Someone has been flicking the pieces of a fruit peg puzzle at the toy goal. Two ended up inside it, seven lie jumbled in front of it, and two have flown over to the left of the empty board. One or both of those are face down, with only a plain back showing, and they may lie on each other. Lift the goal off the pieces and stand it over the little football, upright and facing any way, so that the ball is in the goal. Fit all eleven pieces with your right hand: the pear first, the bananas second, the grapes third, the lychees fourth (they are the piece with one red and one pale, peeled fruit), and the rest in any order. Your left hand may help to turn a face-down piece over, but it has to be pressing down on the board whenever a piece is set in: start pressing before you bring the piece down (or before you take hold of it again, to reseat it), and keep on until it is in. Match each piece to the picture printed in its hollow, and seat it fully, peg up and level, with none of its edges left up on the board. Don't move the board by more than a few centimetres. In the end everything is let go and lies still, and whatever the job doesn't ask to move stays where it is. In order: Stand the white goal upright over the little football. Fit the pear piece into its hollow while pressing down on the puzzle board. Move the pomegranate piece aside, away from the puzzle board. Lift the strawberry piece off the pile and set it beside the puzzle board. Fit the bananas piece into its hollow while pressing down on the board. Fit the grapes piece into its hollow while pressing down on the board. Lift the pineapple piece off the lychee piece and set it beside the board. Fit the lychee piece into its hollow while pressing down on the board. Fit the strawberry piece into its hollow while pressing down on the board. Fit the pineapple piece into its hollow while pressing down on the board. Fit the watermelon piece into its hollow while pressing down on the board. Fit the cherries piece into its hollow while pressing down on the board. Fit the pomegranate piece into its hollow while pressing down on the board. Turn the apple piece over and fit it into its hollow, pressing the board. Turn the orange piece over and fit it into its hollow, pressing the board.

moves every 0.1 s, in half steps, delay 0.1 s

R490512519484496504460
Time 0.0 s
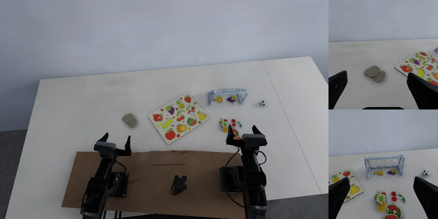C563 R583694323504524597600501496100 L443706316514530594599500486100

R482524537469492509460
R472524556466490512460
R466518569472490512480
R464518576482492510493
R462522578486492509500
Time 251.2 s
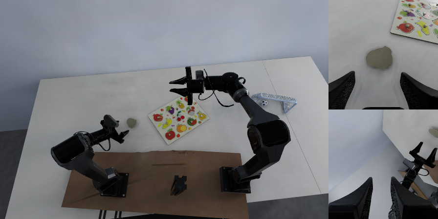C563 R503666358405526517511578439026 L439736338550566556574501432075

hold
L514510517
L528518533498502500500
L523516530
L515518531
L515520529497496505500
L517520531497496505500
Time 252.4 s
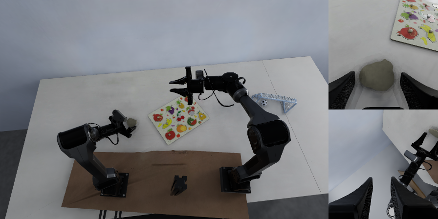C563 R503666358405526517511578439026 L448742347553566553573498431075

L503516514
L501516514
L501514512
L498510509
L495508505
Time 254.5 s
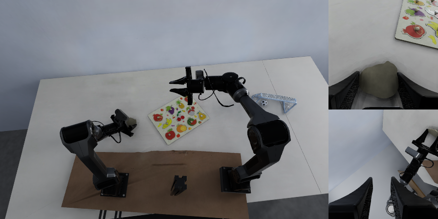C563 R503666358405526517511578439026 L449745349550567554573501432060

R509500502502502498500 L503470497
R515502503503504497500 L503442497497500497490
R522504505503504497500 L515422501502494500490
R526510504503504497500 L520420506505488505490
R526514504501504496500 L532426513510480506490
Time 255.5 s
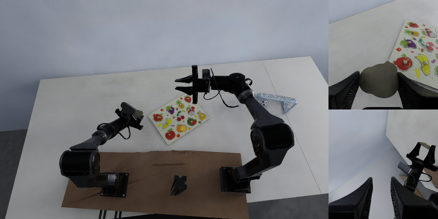C563 R510665360406526523509581442026 L463722353539562568585505447060

R524518499501504496500 L552442523496466482490
R524518499501504496500 L555438525491466477490
R524516499503502493500 L554440523484466473490
R527516500503504495500 L556442520481468469490
R526516498503502495500 L551446517476468466490
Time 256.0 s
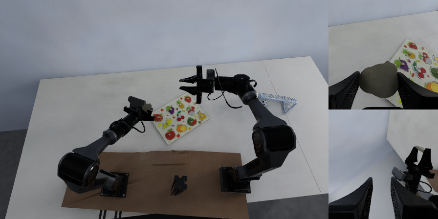C563 R515666361408528527508582444026 L475712358532562572594490467060

R526516496501502496500 L548450514474470465490
R524514499501502496500 L546458512471474463490
R524516499501504496500 L547464510469480464490
R524516499503504495500 L549466507469484464490
R524518499503502493500 L548466505469486464490
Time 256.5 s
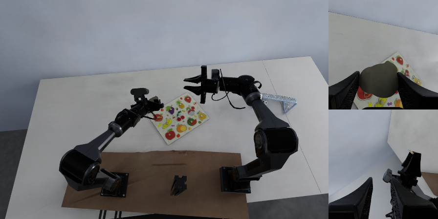C563 R520666362409528531507583445026 L484703361535566566592461490060

R524516499503502493500 L548466505469488464490
R524516499501502496500 L546464506469490462490
R526516498501504496500 L544464506469492462490
R524518499 L543464507471494461490
R524516499501504496500 L541464507471494461490
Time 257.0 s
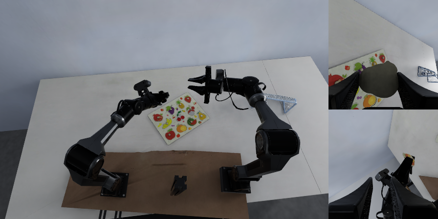C563 R525667363411529534507585447026 L494697363548568555578438508060

R524518499501504496500 L541464507471496461490
R524518499503504495500 L543464507470498460490
R524518499503504495500 L543462507472502459490
R523518501503504495500 L541462507474504459490
R523516501501504496500 L540460505474506457490
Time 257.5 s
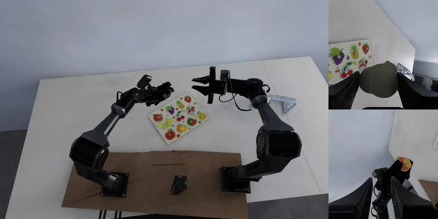C563 R529668363412529538507586449026 L503691365565563543558423525060

R521518503501504496500 L540458505474506457490
R522520505501504496500 L542458505476508456490
R512522508 L542456503478508456490
R502524510501502496500 L540456503478510456490
R500524508 L529464500487510468490
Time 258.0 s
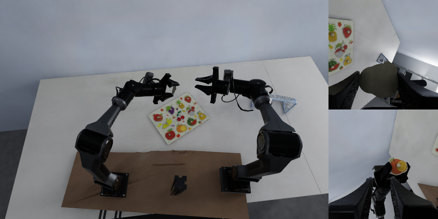C563 R532669365414530541507587452026 L510685368581548533534415540060

R496524509 L526466498489510470490
R492526508 L524468499489508472490
R488524509 L522466499489508472490
R492524508 L516470498495508479490
R494524508 L514472497498508482490
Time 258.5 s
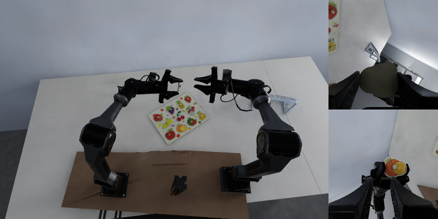C563 R531670366414530541508588453026 L515682369590536527520415548060

R494522508 L514472497498508482490
R494522508 L516470496496508480490
R492522508 L516470498495508479490
R492522508 L516470498495508479490
R495520507 L509474496498506484490
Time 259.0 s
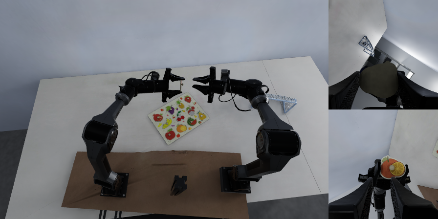C563 R529670366414530541508588452026 L518680370594526523511416552060

R497520507 L505476495502506489490
R499520506 L501478494503506493490
R499518506 L501482494503506495490
R501518506 L501482494503504495490
R501518506 L501482494503504497490
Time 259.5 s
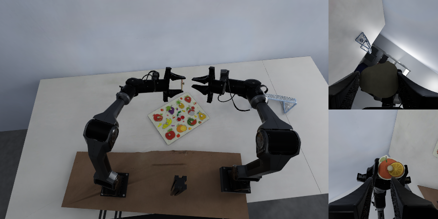C563 R529671366414530541508587452026 L518679370594524522509416553060

R501516504 L501486494
R500510502 L501488496
R500506500 L499492496
R500504498 L500494498
L500496498
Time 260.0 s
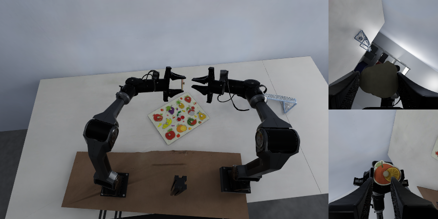C563 R529673367414531541508587451026 L518678369595523521509415552060

L500496498
hold
hold
hold
hold
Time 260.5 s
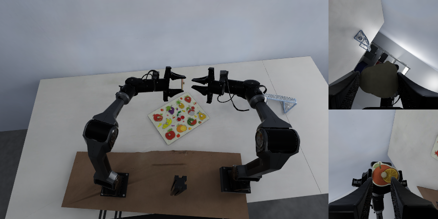C563 R529673367414531541508587451026 L518677369595523521509415552060

R484504504499496504500
R471510509499494506500
R465510510499494506500
R467506509501496506500
R477500509
R482496510
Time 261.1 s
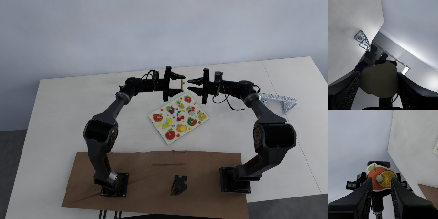C563 R523676368412529538506586449026 L518677369595523521509415552060

R484494510
R484494510
R484494510
R484494510
R488494509
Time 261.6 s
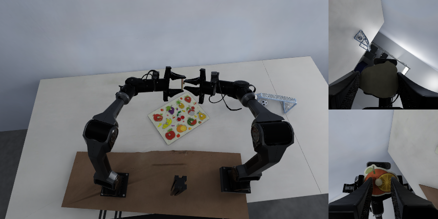C563 R520677368412529538506586449026 L518677369595523521509415552060

R494492508
R497490507
R497490507
R499490506
R499492504
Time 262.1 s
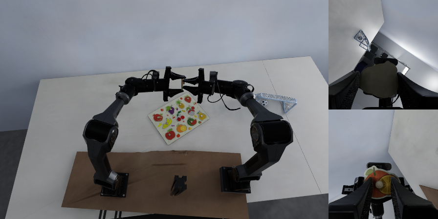C563 R519677369412528538506587450026 L518677369595523521509415552060

R500496502
hold
hold
hold
R500500500500498500474
R500500500500498500474
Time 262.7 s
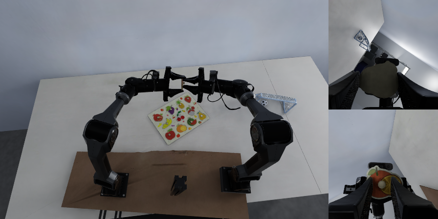C563 R519676370412528539506587451011 L518677369595523521509415552060

R500500498500498500490
R499500496500498500491
R499500496500498500491
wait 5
L500500502500500500515
L500500502500500498515
L500500502500500498512
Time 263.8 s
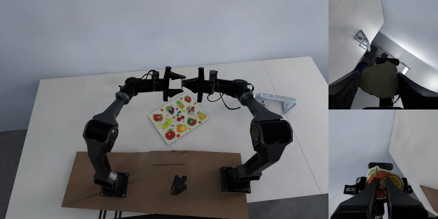C563 R518676369412528537507587451011 L518677369595523521509415552072

hold
R501500504
R501500504
R529498500 L474506504500500502500
R554496496499502496491 L446512506
R549512483496496482491 L435532502508504517500
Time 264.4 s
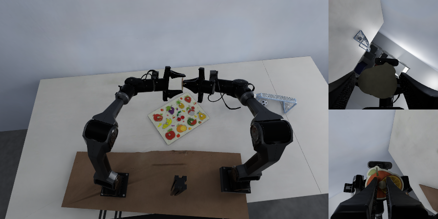C563 R522676370412528538507587451011 L515677370595522522508415552073

R530530471493490471491 L438548496513508532500
R508538463494484462491 L450556487520512543500
R500542465495482458491 L455558483520514545500
R494544466496482456491 L460554485521516547500
R493544471498484455491 L460554488521514547500
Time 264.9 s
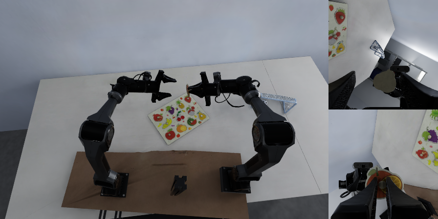C563 R525685363418551525533579448011 L505688369589543519532415542073

R494546475500486455491 L461552490521516547500
R493544477504486454491 L462552494522516544500
R493544479506486456491 L460550497522516544500
R494544481508486455491 L461550499523516546500
R496544482511486457491 L463548498523518546500
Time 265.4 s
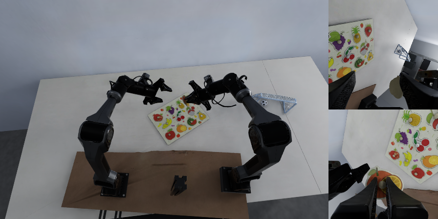C563 R523695356435575514563563455011 L497700365575565514560425527073

R496546482511486457491 L463548500523518546500
R494546483513486458491 L463548500520520545500
R493546485514484460491 L463548500520522545500
R493548485515482460491 L464548502520524543500
R493550485518480461491 L466548502518524543500
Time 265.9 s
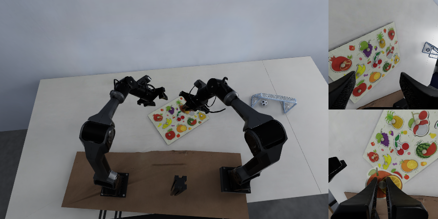C563 R521704350458590511585544469011 L490710363555583511583444508073

R493550485518480463491 L466550502518524543500
R495552485518478463491 L464554502516526544500
R496554482518476463491 L464558502514526542500
R494554481521476465491 L463560500512528542500
R494554481522474468491 L463562500512528542500
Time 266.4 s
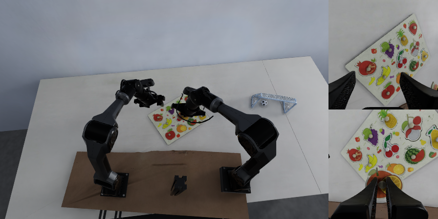C563 R519714345480597516597521490011 L483720361533594510594469487073

R492552481522472470491 L466562502512530542500
R492550483521472473491 L467562501511530539500
R491544486519474475491 L470560503508528535500
R493536489514478482491 L476550503506522527500
R494532493512484489491 L483542506506516519500
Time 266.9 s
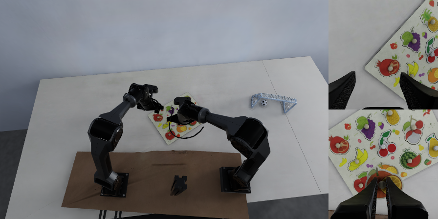C563 R518723341496597525599502510011 L477731360511599509594492468073

R495530495509488494491 L489536507507510513500
R495528495505492497491 L494532508506506509500
R495524495503494497491 L498528509506506507500
R495522495504494499491 L498524509505504505500
R497520497504494499491 L497524507503504505500
